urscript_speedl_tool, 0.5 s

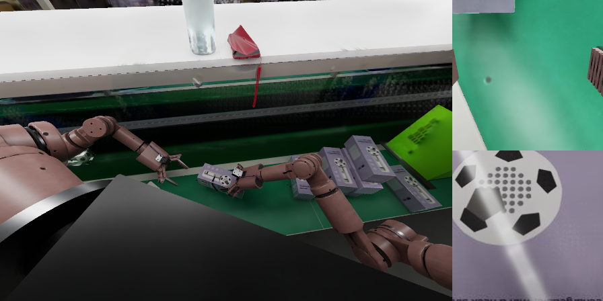R -6 586 280, -64 73 24, 35 0 94, 78. L -194 579 299, 65 72 -24, -35 0 -94, 80. Base. Head 20 53. Camera 681, 0 79 61, 100 1 0

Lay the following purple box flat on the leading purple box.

speedl(in_tool([-0.046, 0.067, -0.155, -0.45, 0.00, 0.49]), a=5) # right
rq_move(24) # right
speedl(in_tool([0.000, 0.000, 0.000, 0.00, 0.00, 0.00]), a=5) # left
rq_move(0) # left
set_base([0.000, 0.000, 0.000])
set_head([0.00, 0.00])
